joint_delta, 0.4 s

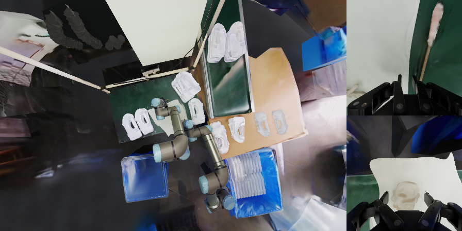R joints 156 -36 57 -114 -79 8, 167 523 24, -16 13 -98, -84 50 21, 88. L joints 150 -71 118 -138 -106 78, 202 780 29, 24 -10 -97, 30 95 -2, 29. Camera 141 604 1424, 2 2 -100, 74 -68 0

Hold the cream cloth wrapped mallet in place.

R500500503498500500500 L498504504493500498501
